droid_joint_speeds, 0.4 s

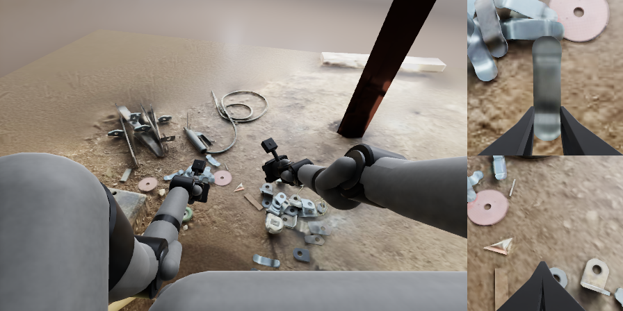R joints -33 -14 22 -14 -38 -1 -21, 641 -69 128, 61 36 -71, 52 -85 1, 0. L joints -6 4 -4 -64 -4 36 -13, 577 178 63, 51 -14 -85, -23 -97 2, 23. Torso joints 68. Base. Camera 65 59 793, 70 -1 -72, 0 -100 1

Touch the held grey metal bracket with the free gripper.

[0.00, 0.04, 0.04, -0.14, 0.03, 0.13, -0.09, 1.00, -0.35, -0.39, 0.48, 0.78, -0.21, -0.27, 0.23, 1.00, -0.016, 0.000, 0.000, 0.000]
